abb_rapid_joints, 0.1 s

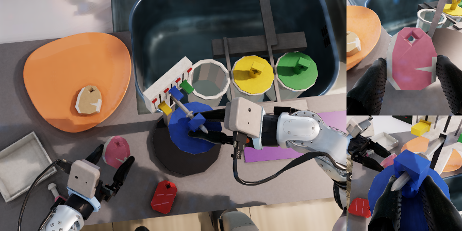R joints -42 -49 1 -29 59 66 30, 290 -38 195, 39 85 -36, 91 -42 1, 19. L joints -5 46 4 -24 -43 39 -29, 300 124 89, 66 -66 -36, -68 -72 9, 52. Camera 163 45 803, 25 -7 -97, -28 -96 0
T_ROB_R: MoveAbsJ [-41.9,-48.8,1.5,-29.2,59.2,65.5,29.9], vmax, fine, tool0;
T_ROB_R: g_MoveTo 19.3;
T_ROB_L: MoveAbsJ [-5.2,45.7,4.2,-24.1,-42.6,38.6,-29.3], vmax, fine, tool0;
T_ROB_L: g_MoveTo 51.8;

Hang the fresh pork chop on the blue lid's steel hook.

T_ROB_R: g_MoveTo 7.8;
T_ROB_L: MoveAbsJ [-1.9,39.6,0.8,-22.8,-37.3,23.8,-35.4], vmax, fine, tool0;
T_ROB_L: g_MoveTo 40.6;
